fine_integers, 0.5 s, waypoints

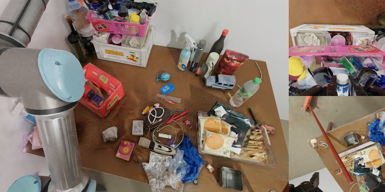R 372 -372 434, 47 -1 -88, 3 100 1, 87. L 790 617 367, 37 15 -92, -39 92 0, 25. Camera 231 5 809, 42 30 -86, 58 -81 0
37162,-37201,43378,437,26561,7,8747,79041,61654,36670,-5452,26838,1086,2474

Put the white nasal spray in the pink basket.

37162,-37200,43380,437,26560,7,8760,80688,62156,34941,-5482,26859,1085,20
